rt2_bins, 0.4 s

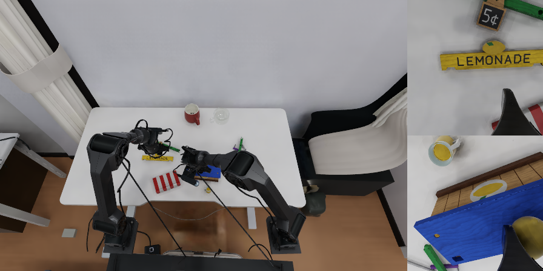R 290 17 104, 22 -13 -97, 46 89 -1, 28. L 367 226 110, 16 -2 -99, -6 -100 1, 29. Camera -135 -16 1090, 52 1 -85, 1 -100 -1

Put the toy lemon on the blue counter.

0 129 128 127 128 128 128 255 128 128 128 128 128 128 179
